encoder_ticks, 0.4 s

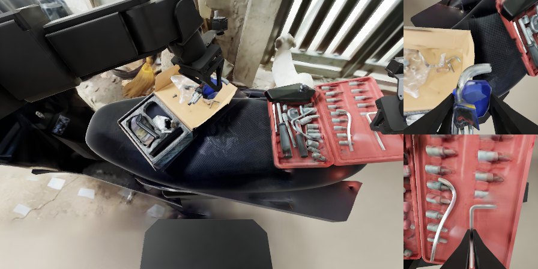R joints -84 76 107 -130 -83 -56 59, 436 -366 177, 25 -14 -96, 1 -99 15, 4. L joints 69 -26 -76 97 90 25 -73, 546 5 193, -3 -41 -91, -66 -68 33, 46. Torso joints 80. Base. Camera 219 27 512, 50 0 -87, 0 -100 1
1092,2908,3263,569,1104,1411,2719,4,2832,1757,1183,3157,3072,2335,1217,46,80,0,0,2048

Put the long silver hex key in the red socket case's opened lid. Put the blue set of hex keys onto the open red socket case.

1112,2906,3265,578,1099,1411,2692,0,2849,1859,1147,3170,3078,2429,1248,40,80,0,0,2048
